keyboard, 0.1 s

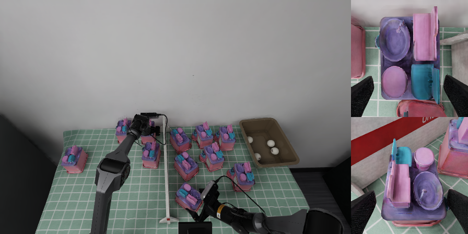R 83 836 248, -63 60 49, 62 0 79, 99. L -166 837 604, -4 93 36, 100 3 4, 99. Camera 919, 0 75 66, 100 1 0

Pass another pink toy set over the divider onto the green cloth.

L> f1 s1
